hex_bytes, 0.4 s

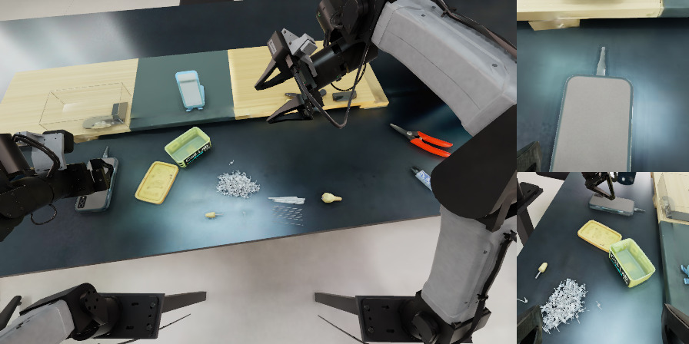R 15 327 313, -86 47 -22, -29 -10 95, 78. L -403 467 234, -12 75 65, 99 1 17, 97. Camera 518, -1 90 44, 100 1 0

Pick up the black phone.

80080080080080080033776D74D7CC7E179A807000
